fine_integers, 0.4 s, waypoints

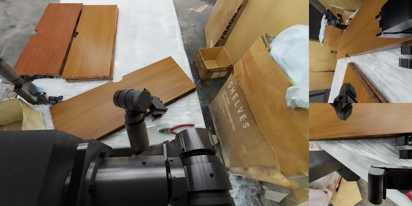R 294 -272 89, -20 61 -77, 18 79 58, 119, tips -61 -29 152, -95 -158 147, -77 -188 143, -6 -90 62. L 458 249 109, 50 -84 -22, -56 -12 -82, 121, tips -61 51 146, -91 186 128, -70 213 122, -11 105 32. Camera 27 -297 758, 44 -4 -90, -4 -100 2
29418,-27179,8931,-1596,-27384,-9278,11873,-6082,-2881,15187,-9474,-15798,14742,-7678,-18754,14273,-584,-8965,6227,45841,24924,10932,12871,-20685,19547,12148,-6122,5053,14565,-9129,18631,12774,-6976,21273,12216,-1109,10481,3227

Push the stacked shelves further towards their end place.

29750,-27578,8969,-1569,-27298,-9258,12397,-6069,-2915,15180,-9631,-16028,14731,-7655,-18720,14280,-594,-8949,6160,45696,24483,11053,12948,-20657,19543,12416,-6123,5056,14565,-9099,18582,12786,-7123,21505,12109,-1106,10481,3238
